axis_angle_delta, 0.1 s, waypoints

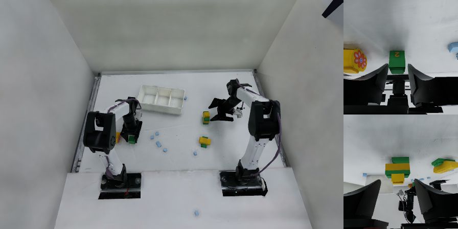R 357 -199 73, -1 36 -93, -100 3 2, 81. L 224 270 33, -16 2 -99, -14 -99 0, 47. Camera -172 40 961, 51 0 -86, -2 -100 -1

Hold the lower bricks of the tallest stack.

right position: 0.0 1.4 -2.8; rotation: 0.14 0.57 -0.81 0.7; gripper: 8.1
left position: 0.0 0.0 3.0; rotation: -0.38 -0.68 0.62 0.6; gripper: 4.8
